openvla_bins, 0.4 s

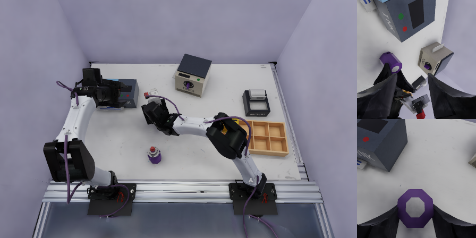R -117 -33 1030, -32 -46 83, 93 -34 17, 58. L -241 -110 931, 20 -16 97, 16 -97 -19, 59. Camera 957, -1 -47 -88

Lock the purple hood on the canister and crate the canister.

128 134 80 127 108 87 50 128 128 128 128 128 128 176
